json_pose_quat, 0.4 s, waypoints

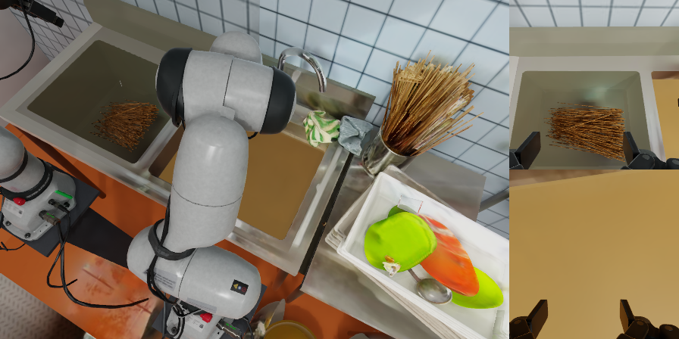R 473 -77 207, -1 -6 -100, -15 -99 6, 81. L 348 360 651, 48 -2 -88, -1 -100 2, 90. Camera -29 -447 1208, 39 21 -90, 47 -88 0
{"right": {"position": [0.473, -0.077, 0.207], "rotation": [0.028, 0.997, -0.073, -0.001], "gripper": 0.081}, "left": {"position": [0.348, 0.360, 0.651], "rotation": [0.009, 0.969, -0.001, 0.247], "gripper": 0.090}}

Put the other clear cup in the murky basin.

{"right": {"position": [0.442, -0.208, 0.317], "rotation": [0.055, 0.997, -0.050, 0.028], "gripper": 0.082}}
